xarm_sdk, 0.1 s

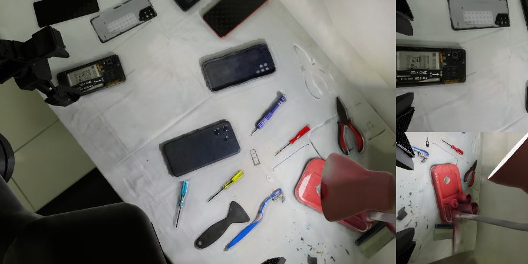R 279 -219 127, 83 14 -54, 16 -99 -1, 82. L 157 427 45, 45 -15 -88, -32 -95 0, 82. Camera 203 24 1022, 9 12 -99, 79 -62 0
right.set_servo_cartesian([279.4, -218.5, 127.2, -178.9, -57.1, 8.2])
right.set_gripper_position(850)
left.set_servo_cartesian([157.0, 427.0, 45.2, -179.9, -28.1, -18.9])
left.set_gripper_position(850)

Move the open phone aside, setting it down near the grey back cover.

left.set_servo_cartesian([158.7, 424.6, 39.6, -180.1, -28.0, -18.9])
